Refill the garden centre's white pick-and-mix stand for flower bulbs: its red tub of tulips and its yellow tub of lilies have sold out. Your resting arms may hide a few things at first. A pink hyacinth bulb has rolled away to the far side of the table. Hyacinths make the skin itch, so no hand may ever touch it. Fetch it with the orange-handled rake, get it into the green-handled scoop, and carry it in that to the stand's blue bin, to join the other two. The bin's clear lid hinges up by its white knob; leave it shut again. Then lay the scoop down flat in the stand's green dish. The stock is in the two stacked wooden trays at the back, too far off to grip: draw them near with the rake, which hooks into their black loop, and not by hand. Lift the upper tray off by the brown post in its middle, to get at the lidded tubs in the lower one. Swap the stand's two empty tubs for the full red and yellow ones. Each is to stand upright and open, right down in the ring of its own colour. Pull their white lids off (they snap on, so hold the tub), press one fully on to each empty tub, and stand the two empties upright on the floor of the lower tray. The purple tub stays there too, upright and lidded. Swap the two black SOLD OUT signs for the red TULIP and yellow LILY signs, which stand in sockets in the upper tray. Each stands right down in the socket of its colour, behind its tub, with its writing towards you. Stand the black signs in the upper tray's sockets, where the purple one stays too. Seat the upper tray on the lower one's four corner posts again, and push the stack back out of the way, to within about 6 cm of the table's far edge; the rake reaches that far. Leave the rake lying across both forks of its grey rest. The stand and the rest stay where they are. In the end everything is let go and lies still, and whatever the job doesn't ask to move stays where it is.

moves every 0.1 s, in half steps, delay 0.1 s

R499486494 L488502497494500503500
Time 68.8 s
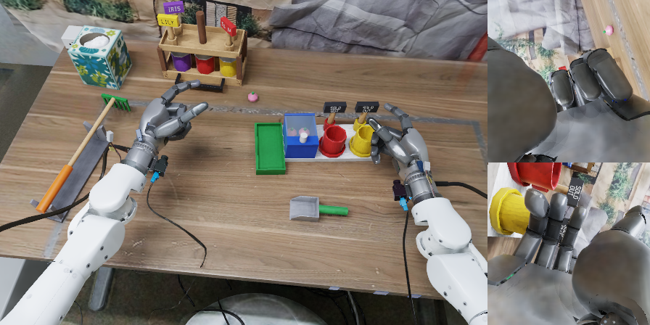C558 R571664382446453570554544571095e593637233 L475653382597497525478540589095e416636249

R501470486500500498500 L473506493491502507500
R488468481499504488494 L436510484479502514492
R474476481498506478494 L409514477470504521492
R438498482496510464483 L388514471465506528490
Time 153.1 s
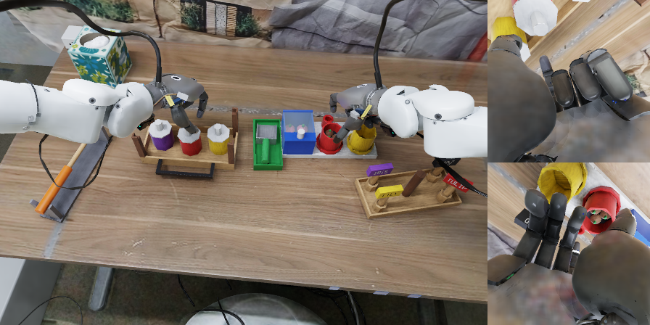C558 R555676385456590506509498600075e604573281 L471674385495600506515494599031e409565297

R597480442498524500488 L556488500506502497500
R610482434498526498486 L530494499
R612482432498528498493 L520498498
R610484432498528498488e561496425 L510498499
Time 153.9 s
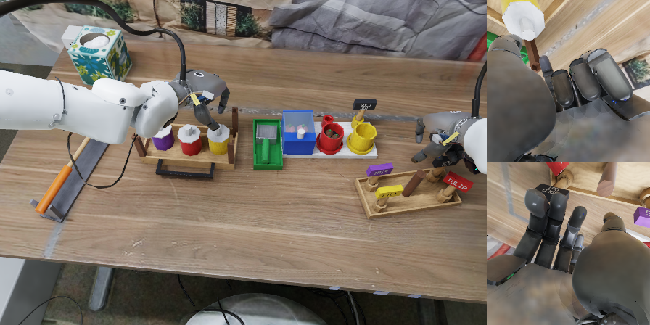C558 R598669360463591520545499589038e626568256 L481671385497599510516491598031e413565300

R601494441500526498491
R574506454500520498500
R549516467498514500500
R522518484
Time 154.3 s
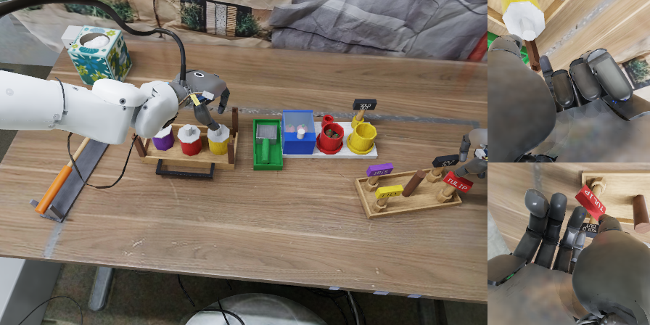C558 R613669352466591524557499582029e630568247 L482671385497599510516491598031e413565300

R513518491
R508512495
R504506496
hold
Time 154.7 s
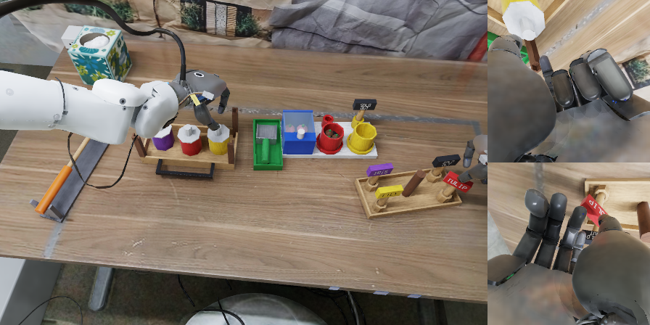C558 R615671350467591524558500581029e630569246 L482671385497599510516491598031e413565300

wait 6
R500514500
R498528500
R498538498
R496540500
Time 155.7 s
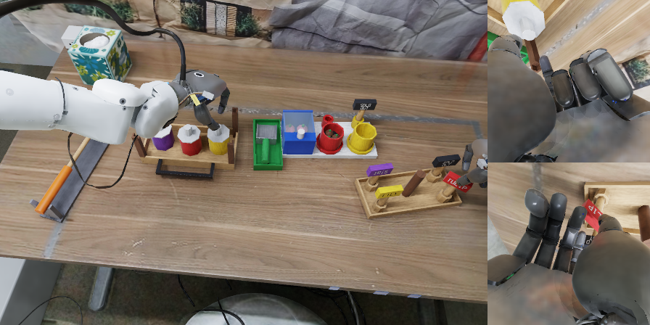C558 R615676350467591524558500581029e630570247 L482671385497599510516491598031e413565300

R498532502
R498522502
R498508502502500500472
R498502502502500500472
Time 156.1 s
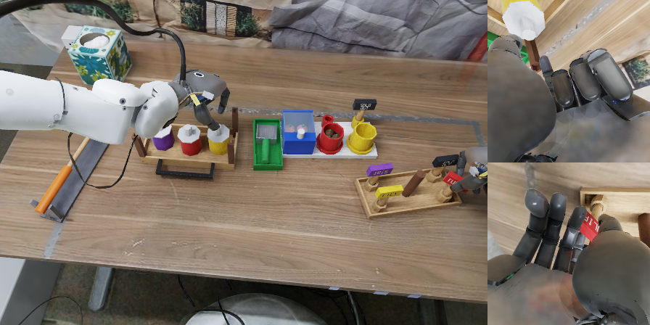C558 R615680350467591524558500581020e629572249 L482671385497599510516491598031e413565300

R498498502500500500491
R498498502500500500491
R500498502500500500491
R500492504
R501486506
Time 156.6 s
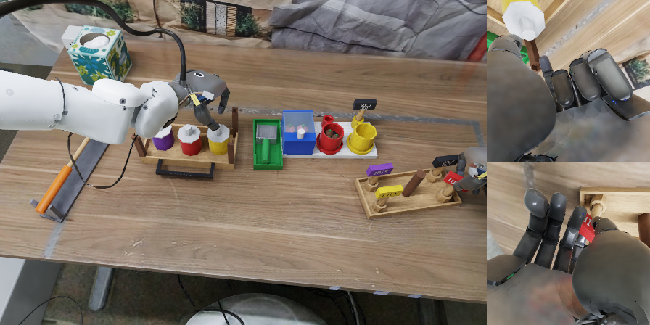C558 R615680350467591524558500581011e629572249 L482671385497599510516491598031e413565300

R500474504
R500464502e503476494
R500458502e503472492
R500454502
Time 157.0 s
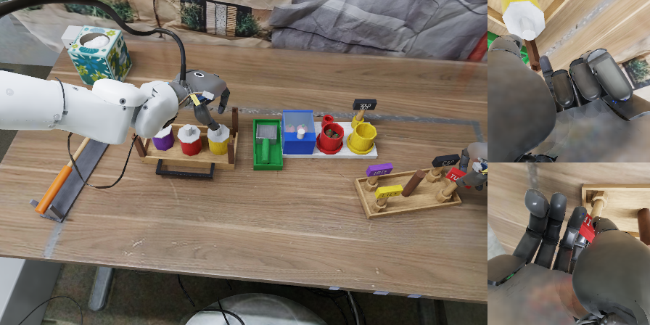C558 R615676350466591524558500581011e630569248 L482671385497599510516491598031e413565300

R500432504
R500412502
R488398515502496500491
R477396527504494500491
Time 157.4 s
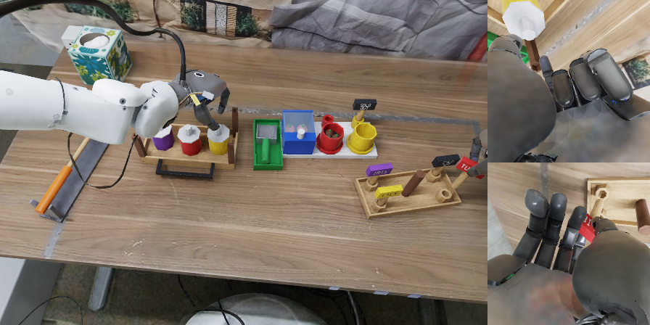C558 R615663349467591523558500581011e631564245 L482671385497599510516491598031e413565300

R454420545504488500491
R437444557502482500491
R417476571500476500491
R412496579502474500491
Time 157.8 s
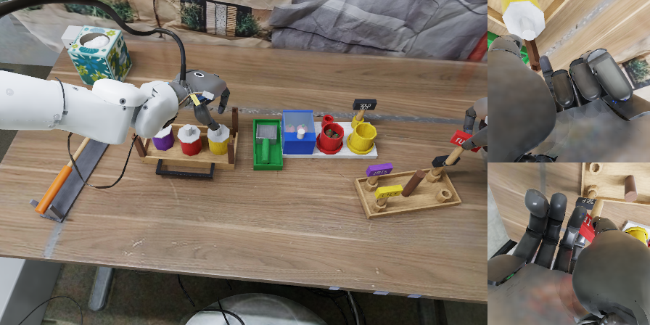C558 R605650358464591521550500586011e629559249 L482671385497599510516491598031e413565300

R408512580502474500491
R408518578500474500491
R406516580500474498491
R406514580500474498491
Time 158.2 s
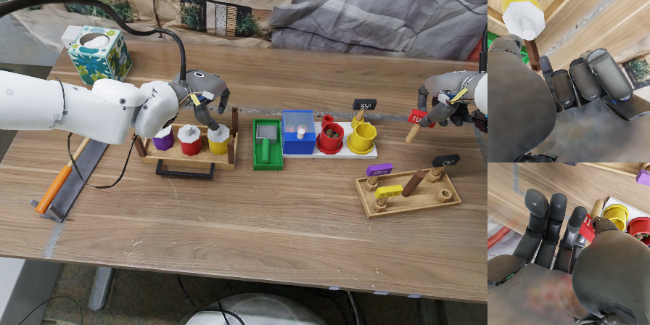C558 R585652375461591514532500595011e620558266 L482671385497599510516491598031e413565300

R406516580500474500491
R408518578500474500491
R410520578500476500491
R408520578500476500491
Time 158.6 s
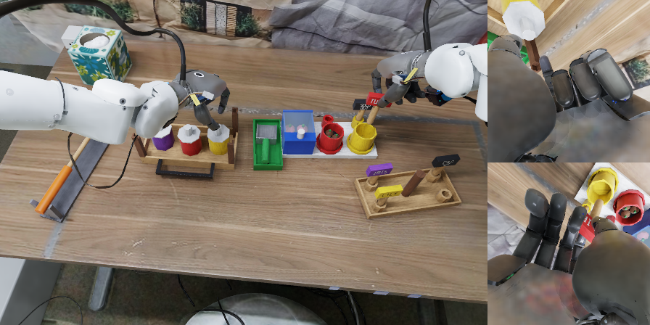C558 R566655390459591506514500599011e607562279 L482671385497599510516491598031e413565300

R419534571500478500491
R428548562500480498491
R456554539500488498491
R476552519
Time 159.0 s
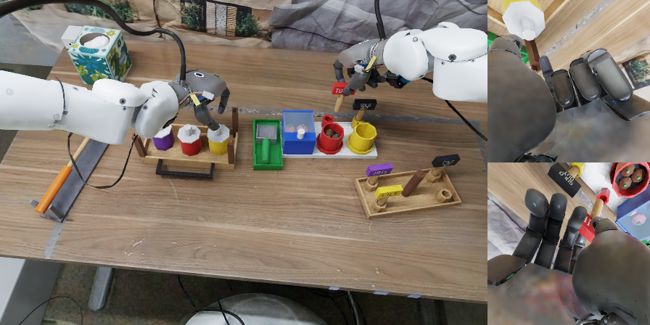C558 R553661400459591501501499600011e595568288 L482671385497599510516491598031e413565300

R495536509
R498524502
R496508502
hold
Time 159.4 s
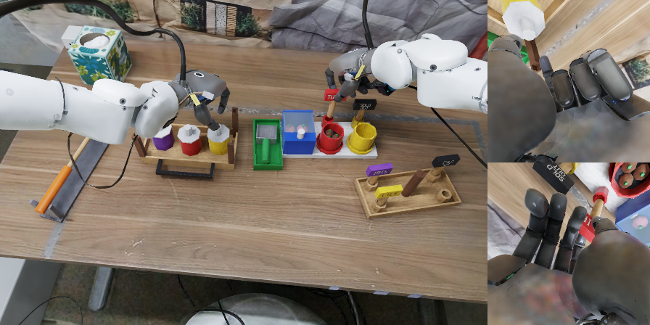C558 R551668402459591501501500600011e590574290 L482671385497599510516491598031e413565300

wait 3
R500504498
R502510496504504500491
R502516496
R502520496
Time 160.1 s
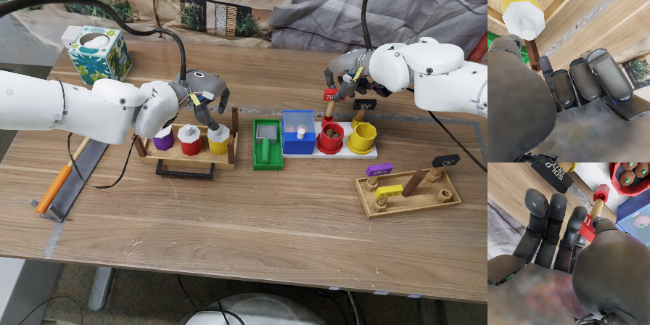C558 R551669402459591503502498600011e590574290 L482671385497599510516491598031e413565300

R502520498
R502518500
R500518498
R502518500
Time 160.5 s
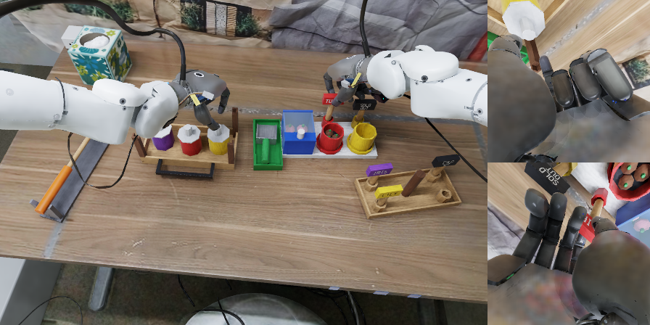C558 R551672402459591503502498600011e589576289 L482671385497599510516491598031e413565300

R502518498
R500518498
R500518498
R500516500
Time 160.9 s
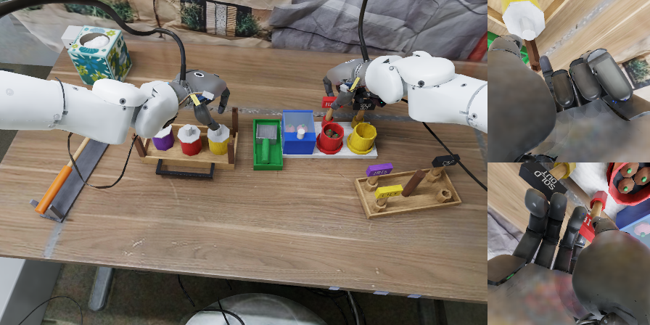C558 R551675402459591503502497600011e588578290 L482671385497599510516491598031e413565300

R502510500
R502504500
R500502500
hold
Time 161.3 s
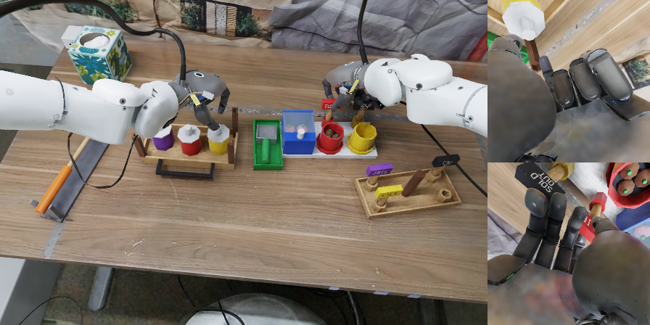C558 R551676402459591503502498600011e587579290 L482671385497599510516491598031e413565300

R500502498500500498521
R502502498500500500521
R500500500500500500516
hold
hold
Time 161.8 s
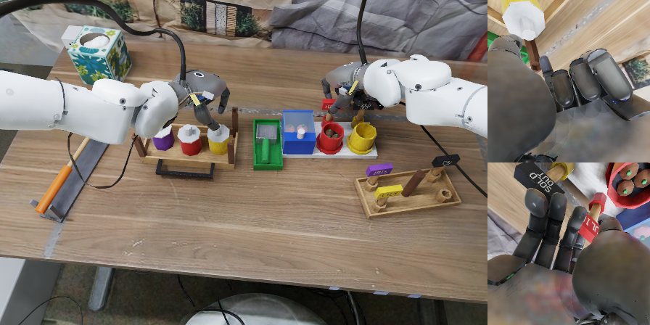C558 R551676402459591503502498600028e587579290 L482671385497599510516491598031e413565300

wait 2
R498484498
R494470499
R496454502
R498450502
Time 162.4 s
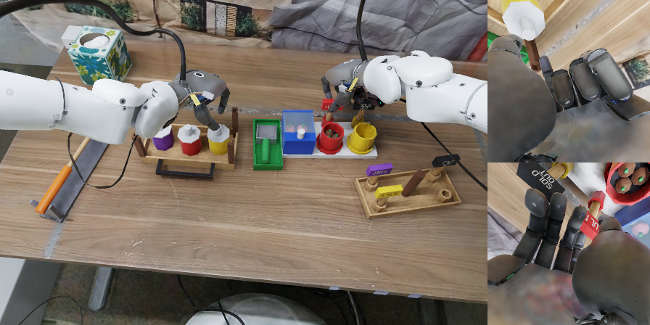C558 R550672401460591503502498600028e589576289 L482671385497599510516491598031e413565300

R526462503500500500500
R553478503498498500500
R589496503
R609506503498498500500
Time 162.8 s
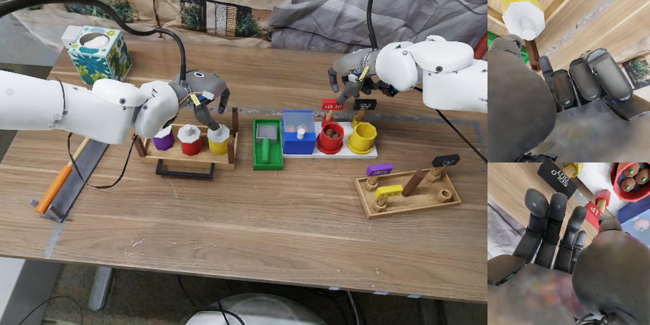C558 R555667402459591501500499600028e592573289 L482671385497599510516491598031e413565300

R593516502
R569526503
R530536499
R512544499
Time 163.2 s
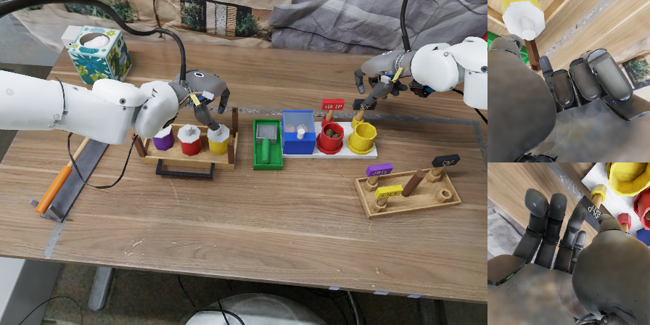C558 R571671402459591501500499600028e594577287 L482671385497599510516491598031e413565300

R500536498
R500526498
R500510500500500500471
R500504500500500500471
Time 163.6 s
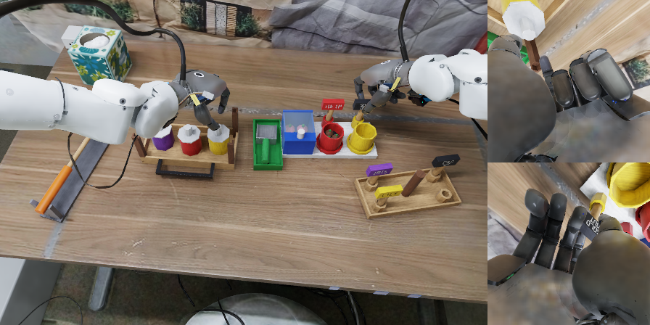C558 R571676402459591500500500600011e592580287 L482671385497599510516491598031e413565300

R500500500500498500491
R500500500500498500491
R500500500500500500491
R498494500
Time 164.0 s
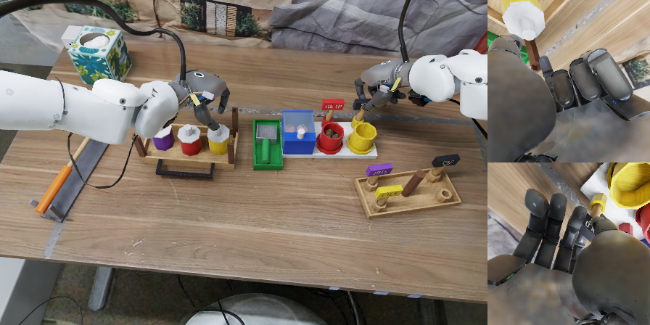C558 R572676402459591500500500600011e592580288 L482671385497599510516491598031e413565300

R498488502
R500474502
R500464502
R500454502
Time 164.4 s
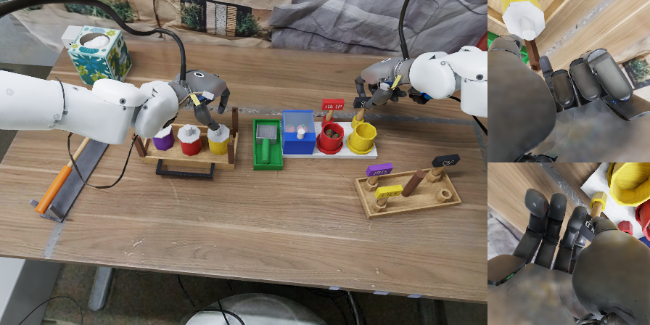C558 R571673402459591500500500600011e594578287 L482671385497599510516491598031e413565300

R500452502
R509442493
R518434484
R544438455500496500491e577456452
